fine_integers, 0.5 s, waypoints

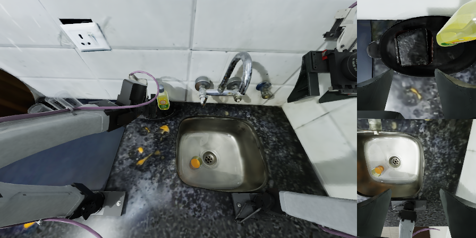R 274 -355 297, 43 0 -90, 0 -100 0, 87. L 374 168 81, 74 1 -67, -1 -100 -3, 75. Camera 53 2 543, 51 1 -86, 1 -100 0
27398,-35542,29678,30600,-43,6962,8700,37397,16753,8064,-28546,331,-12645,7506

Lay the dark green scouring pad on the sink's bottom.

27403,-35538,29694,30599,-44,6974,8700,39667,17927,8305,-27974,-917,-13247,7450
